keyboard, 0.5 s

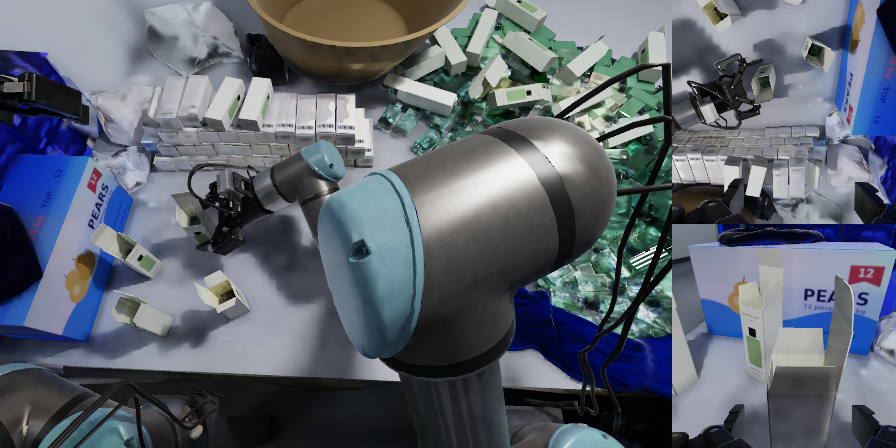R -287 695 322, -85 50 -16, -19 0 98, 88. L -349 354 314, 2 90 44, -100 0 5, 88. Camera 756, -2 90 43, 100 2 0

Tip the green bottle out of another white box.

R> f1 x41
